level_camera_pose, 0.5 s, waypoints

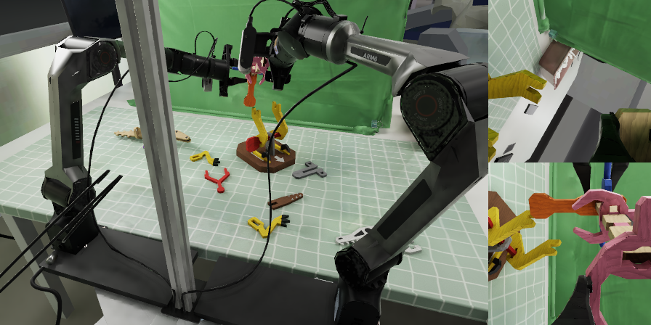R 70 189 730, -10 45 89, 11 -88 46, 65. L 10 278 920, 90 28 35, 10 -88 46, 24. Camera 531, 0 54 84, 100 0 0
R517547433490545589511412546065 L503570480590528535510412546024

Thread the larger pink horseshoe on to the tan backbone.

R518548434486544589511412546024 L503569480590528533511412545000
